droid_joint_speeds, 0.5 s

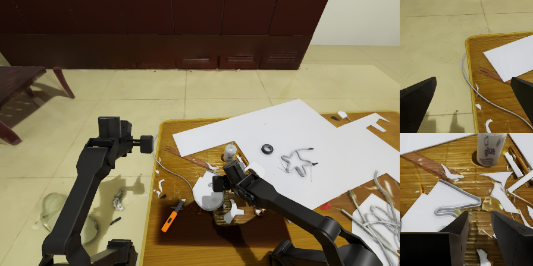R joints 39 74 46 -26 20 29, 289 -121 113, 64 8 -76, 8 -100 -4, 25. L joints -1 70 75 -43 0 1, 357 275 290, 79 -2 -61, -2 -100 -1, 85. Camera -93 16 817, 68 0 -73, 1 -100 1

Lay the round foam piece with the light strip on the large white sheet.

[0.11, 0.29, -0.21, 0.39, -0.02, 0.10, 0.70, 0.00, 0.00, 0.00, 0.00, 0.00, 0.00, 0.01]
